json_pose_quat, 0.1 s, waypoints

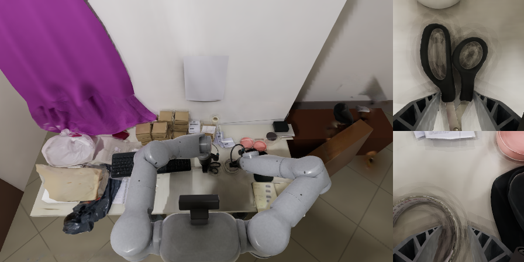R 464 -239 21, 41 7 -91, 17 -98 0, 27. L 441 -54 28, -1 -14 -99, -100 5 0, 35. Camera -134 13 1246, 56 -1 -83, -2 -100 0
{"right": {"position": [0.464, -0.239, 0.021], "rotation": [0.019, -0.973, -0.085, -0.215], "gripper": 0.027}, "left": {"position": [0.441, -0.054, 0.028], "rotation": [0.051, 0.686, -0.724, 0.050], "gripper": 0.035}}

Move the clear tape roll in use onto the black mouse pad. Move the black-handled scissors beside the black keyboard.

{"right": {"rotation": [0.021, -0.971, -0.086, -0.220], "gripper": 0.028}, "left": {"position": [0.449, -0.053, 0.022], "rotation": [0.050, 0.685, -0.725, 0.049], "gripper": 0.000}}
